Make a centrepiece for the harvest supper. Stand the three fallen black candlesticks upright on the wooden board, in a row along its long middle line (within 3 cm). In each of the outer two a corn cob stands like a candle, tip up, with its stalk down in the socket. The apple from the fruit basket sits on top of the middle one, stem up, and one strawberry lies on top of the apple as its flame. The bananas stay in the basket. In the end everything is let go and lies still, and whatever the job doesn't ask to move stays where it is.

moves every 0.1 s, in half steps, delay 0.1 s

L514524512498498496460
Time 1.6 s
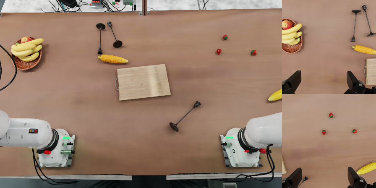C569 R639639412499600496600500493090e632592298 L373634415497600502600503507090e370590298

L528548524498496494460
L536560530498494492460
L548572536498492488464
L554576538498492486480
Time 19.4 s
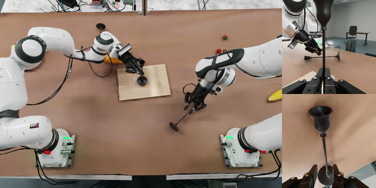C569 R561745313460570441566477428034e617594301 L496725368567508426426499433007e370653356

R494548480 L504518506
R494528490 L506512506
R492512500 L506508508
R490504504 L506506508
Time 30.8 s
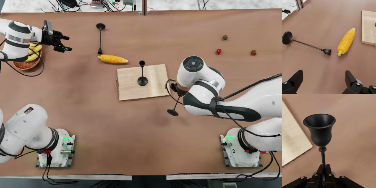C569 R548719334509599508590495457007e619589263 L383717420567570524535497406085e348598310

R474488546524494490493 L434474524494478514500
R470490546524494492493 L432474524492478516500
R468490550526492492493 L426476528490478516500
R464490558530490492493 L414476533488474518500
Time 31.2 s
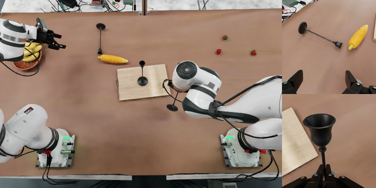C569 R545718340514597521592495462007e617590264 L371716423560574531548498412085e349596308

R470492546522494494493 L434476528490480514500
R466492546522494494493 L432476532490480514500
R464490550526492494493 L428476536488478516500
R460490556530490494493 L416474541486474518500
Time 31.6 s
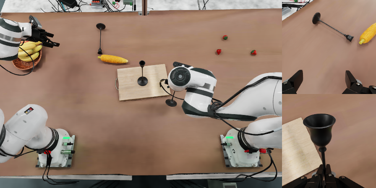C569 R542717346516593533594495467007e615590268 L360715426551579534559497419085e350596307

R466492544524494498493 L436474536490480514500
R464492546524492498493 L434476538490480512500
R464490552526492498493 L428478538488478514500
R460488558532490496493 L414480543486474514500
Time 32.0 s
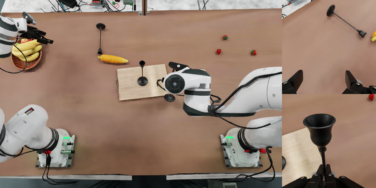C569 R539716352517587546596496472007e613590274 L348714429541584536569497427085e349596308

R466492544524494498493 L434482540488480512500
R464492546524494500493 L432484542488480510500
R460492550526492500493 L426490546486478510500
R458490558530490500493 L414492551484474512500
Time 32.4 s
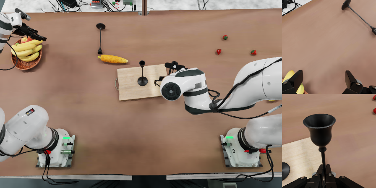C569 R536716357517581555597496477007e612590281 L339711431533587536576498435085e349596308

R462492546524494502493 L432494546488480508500
R458496544524494504493 L430498546486478508500
R456496548528492504493 L424500544484476508500
R454496556534488502493 L412502547480474508500
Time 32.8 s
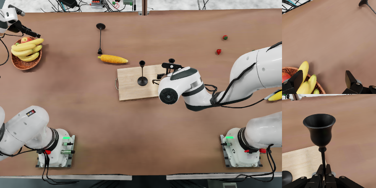C569 R534716363516574565598496481007e613592292 L328711435524590535584499446085e347598311

R458496544528492504493 L430500540484480506500
R456500544526492504493 L426504542482480506500
R454500550528492506493 L420512543480476508500
R450500558532490506493 L410514545478472510500
